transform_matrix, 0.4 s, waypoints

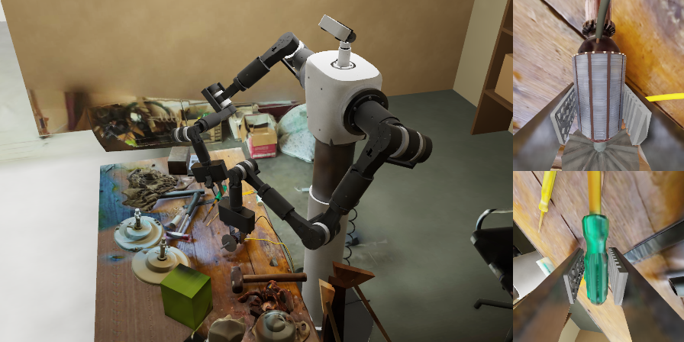R 456 -122 68, -26 21 -94, 72 -61 -34, 24. L 462 141 41, 0 2 -100, -55 83 2, 38. Camera 871 1473 1297, -28 -78 -56, -94 34 0
right matrix: 0.641 0.721 -0.263 0.456 0.768 -0.605 0.211 -0.122 -0.007 -0.337 -0.942 0.068; gripper: 0.024
left matrix: -0.834 -0.551 -0.005 0.462 -0.551 0.834 0.016 0.141 -0.005 0.016 -1.000 0.041; gripper: 0.038

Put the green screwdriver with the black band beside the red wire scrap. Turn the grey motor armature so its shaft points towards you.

right matrix: 0.445 0.845 -0.295 0.409 0.895 -0.421 0.146 -0.233 -0.001 -0.329 -0.944 0.075; gripper: 0.000
left matrix: -0.487 -0.873 -0.005 0.465 -0.873 0.487 0.010 0.143 -0.006 0.010 -1.000 0.075; gripper: 0.000
